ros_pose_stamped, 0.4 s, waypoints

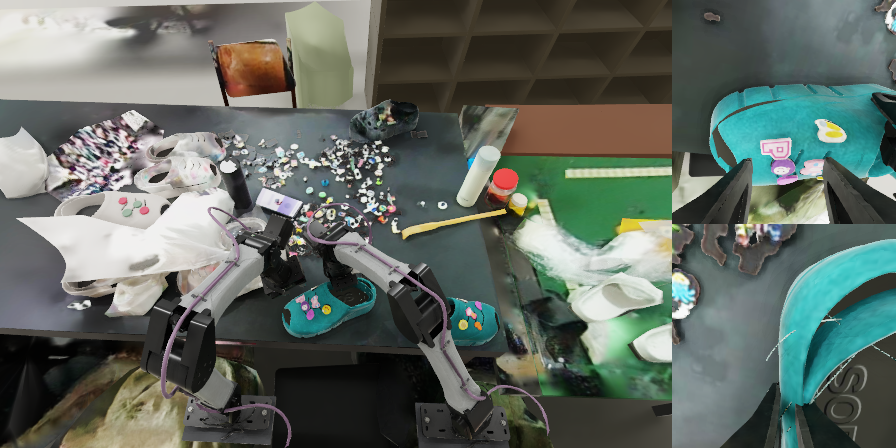R 335 14 66, 4 -12 -99, -93 -36 0, 6. L 286 140 134, 6 -29 -95, 38 -88 29, 43. Camera -93 17 1007, 55 2 -83, 4 -100 0
right_pose: {position: {x: 0.3347, y: 0.0144, z: 0.0657}, orientation: {x: 0.824, y: -0.564, z: 0.051, w: 0.035}}
right_gripper: {position: 0.0060}
left_pose: {position: {x: 0.2860, y: 0.1404, z: 0.1339}, orientation: {x: 0.969, y: 0.196, z: 0.000, w: 0.151}}
left_gripper: {position: 0.0426}

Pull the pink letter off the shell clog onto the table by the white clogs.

right_pose: {position: {x: 0.3369, y: 0.0083, z: 0.0656}, orientation: {x: 0.819, y: -0.571, z: 0.046, w: 0.037}}
right_gripper: {position: 0.0000}
left_pose: {position: {x: 0.2787, y: 0.1385, z: 0.1287}, orientation: {x: 0.969, y: 0.198, z: -0.017, w: 0.149}}
left_gripper: {position: 0.0423}
